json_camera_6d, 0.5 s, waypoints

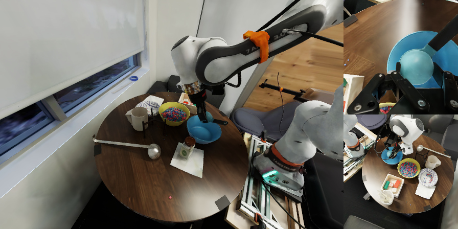R 165 12 566, 41 70 58, -17 69 -71, 59. Camera 468, 12 -75 -65
{"arm": {"position": [0.165, 0.012, 0.566], "rotation": [0.895, -0.193, -0.403, -0.169, 0.689, -0.705], "gripper": 0.059}}

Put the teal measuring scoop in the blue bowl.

{"arm": {"position": [0.155, 0.020, 0.560], "rotation": [0.875, -0.185, -0.446, -0.209, 0.687, -0.696], "gripper": 0.019}}
